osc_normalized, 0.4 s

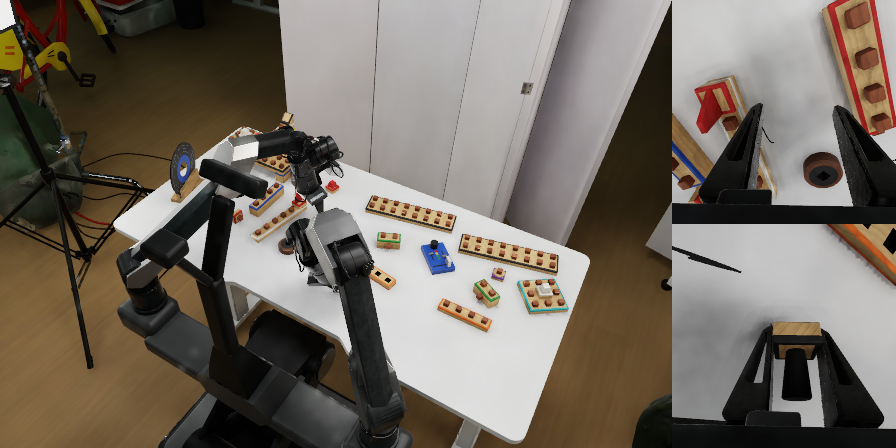R 251 -86 36, 43 -11 -90, 32 -91 26, 31. L 431 104 75, 22 -7 -97, -41 -91 -3, 56. Camera -457 -517 1042, 61 38 -69, 53 -85 0

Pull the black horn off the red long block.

[-0.094, -0.042, -0.015, -0.057, 0.445, 0.003, 1.00, -0.020, 0.074, -0.017, -0.028, 0.081, -0.164, -0.22]
